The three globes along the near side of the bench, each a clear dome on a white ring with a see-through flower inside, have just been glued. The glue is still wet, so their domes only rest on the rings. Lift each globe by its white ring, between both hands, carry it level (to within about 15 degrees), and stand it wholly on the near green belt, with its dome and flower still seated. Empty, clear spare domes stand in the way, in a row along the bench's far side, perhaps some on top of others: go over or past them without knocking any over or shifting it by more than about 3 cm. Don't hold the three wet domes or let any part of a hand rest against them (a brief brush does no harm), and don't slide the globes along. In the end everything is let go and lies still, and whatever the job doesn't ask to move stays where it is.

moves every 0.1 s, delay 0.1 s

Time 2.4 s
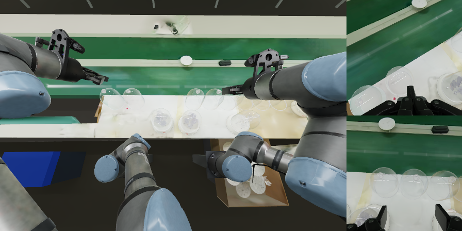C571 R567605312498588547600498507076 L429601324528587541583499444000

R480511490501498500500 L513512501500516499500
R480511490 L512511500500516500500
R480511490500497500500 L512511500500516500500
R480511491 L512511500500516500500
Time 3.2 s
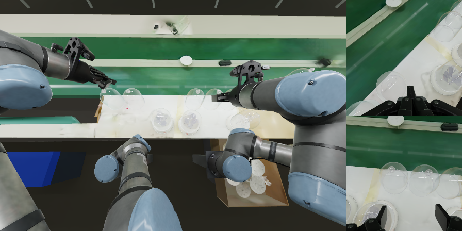C571 R557610308496588548599498511076 L434606324539586532565499424000

R480511490501498501500 L512510501500517500500
R480511490501497501500 L512510501500517500500
R480511491 L512511500500517500500
R480511491 L512511500500517500500
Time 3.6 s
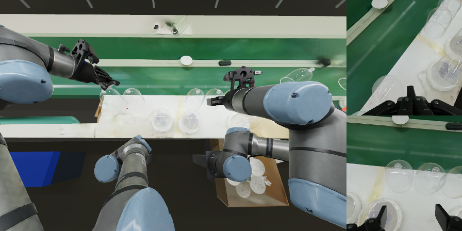C571 R552613306495587548599499513076 L437609324543586526554499416000

R480511491500498500500 L512511500500517500500
R480511490 L512511500500517499500
R480511490500498500500 L512511501500518499500
R480511490501497500500 L512511501500518499500
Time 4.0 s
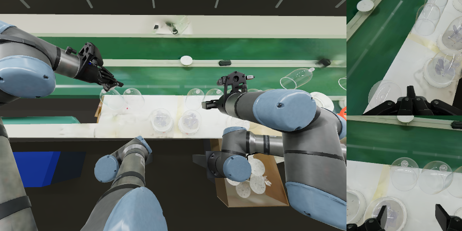C571 R547616303494587548599499514076 L440612324547586520541498409000

R480511491 L512510501500518500500
R480511491 L512510501500518500500
R480511491501498500500 L512510500500518500500
R480511491500498500500 L512511500500518500500
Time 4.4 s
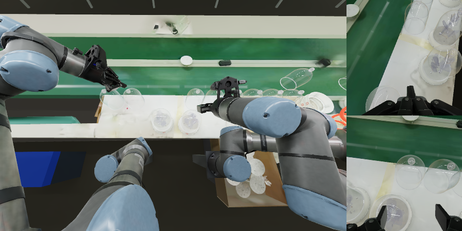C571 R542618301493587549599499516076 L443615325549586512527498404000

R480511490500497500500 L511511500500518500500
R480511490 L511511500500518499500
R479511490 L511511501500518499500
R479511490501498500500 L511511501500518499500
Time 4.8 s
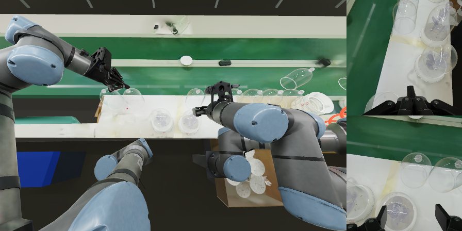C571 R538621299492587549598499518076 L446617324551586505512498401000

R479511491501498500500 L512511501500518500500
R479511491 L512511501500518500500
R480511491501497500500 L512511500500518500500
R479511491 L511511500500519500500
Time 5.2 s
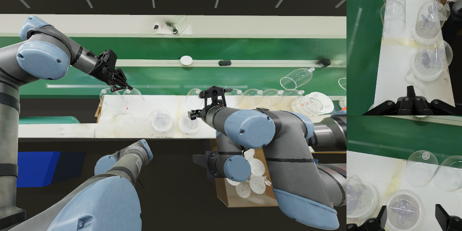C571 R533623297491587549598499520076 L449620325551586497498498400000

R480511490 L511511500500519499500
R479511490500497501500 L511511501501519499500
R479511490 L511511501501519499500
R479511490500497501500 L511511501501518499500
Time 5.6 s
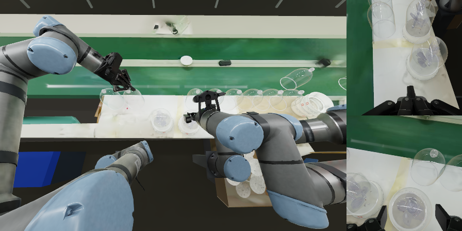C571 R528626294489586549598499522076 L451623324551585489482498402000

R480512491 L511511501500518500500
R480512491501498500500 L512511501500518500500
R480512491 L512511500500519500500
R479511490501498500500 L512511500500519500500
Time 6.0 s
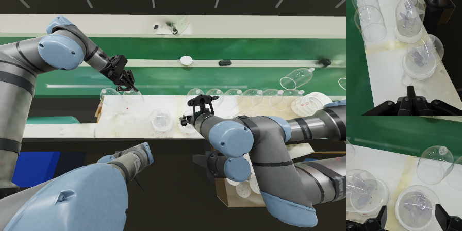C571 R523628292488586549597500524076 L454626325549585482467498406000

R479511490 L511511500500519500500
R479511490501497500500 L511511501500519500500
R480511491 L511511501500519499500
R480512491501497500500 L511511501500519499500
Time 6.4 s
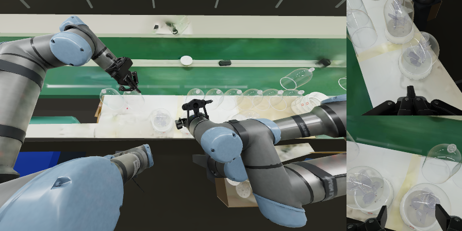C571 R518631290487586549597500525076 L457628324545585474453498412000

R480512491 L511511501500518499500
R480512490500497500500 L511511501500518500500
R480512490 L511512501500518500500
R480511490500497500500 L511512501500518500500
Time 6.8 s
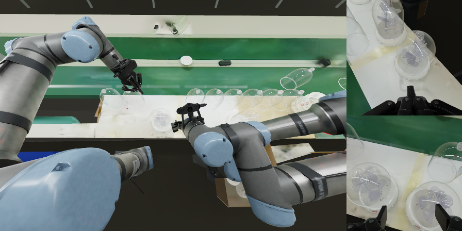C571 R513634287486586550596500528076 L459631325541585467440499420000

R480512490 L511512501500519500500
R479512490501498500500 L511512501500519499500
R479512490501498500500 L511511501500519499500
R479512491 L511511501500518499500
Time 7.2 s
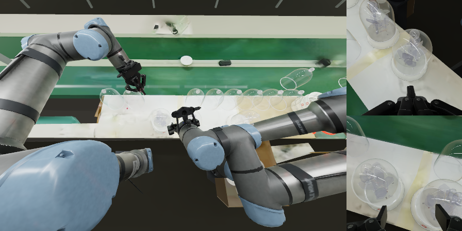C571 R508636285485586549596500529076 L462634325536585461428499431000

R480512491501498501500 L511511501500518499500
R480511491501498501500 L511512501500518500500
R480512491501497501500 L511512501500518500500
R480511491 L511512501500517500500
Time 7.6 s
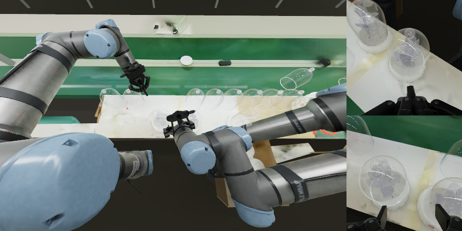C571 R504639283484585550595500531076 L465637325530585456418499442000

R481511491 L510511501500516500500
R485509493 L508509501500513500500
R486509493500498500500 L507508501500512500500
R487508494 L507508502501511500500
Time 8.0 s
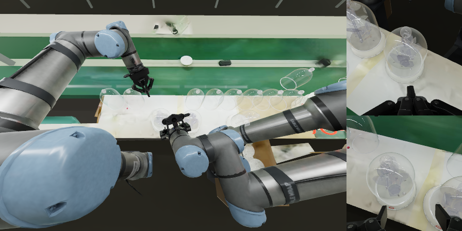C571 R499641281483585550595500532076 L467639325524585453412499453000

R488508494 L507508502501511499500
R488508494 L507507502501510499500
R489507494 L506507501500509499500
R492506495 L505505501500507500500
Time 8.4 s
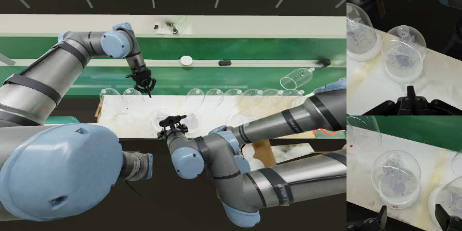C571 R497643280482585550594500533076 L468641325521585451408500461000

R492505496 L504505501500505500500
R493505496 L504504501500503500500
R493505496 L504504501
R493505496 L504504502
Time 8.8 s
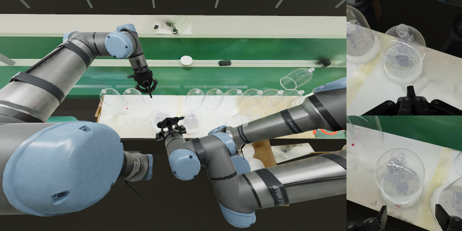C571 R495644279482585550594500534076 L469642325519585450407500464000

R493504497500499500500 L504504501
R494504497 L504504501
R494504497 L504504501
R495504497 L503504500500501500500
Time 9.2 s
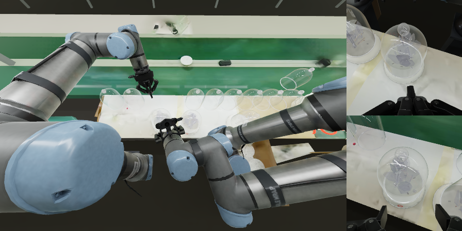C571 R493645278482585550594501534076 L470643325519585450407500464000

R496504498 L503504500
R496503498 L503504500
R496503498 L502503500
R497502498 L502503500
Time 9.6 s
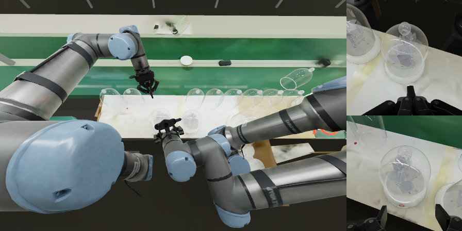C571 R492646278481585550594501534076 L471644325518585450406500465000

R497502498 L502503500
R497502498 L502503500
R497502498 L502503500
R497502498 L502503501
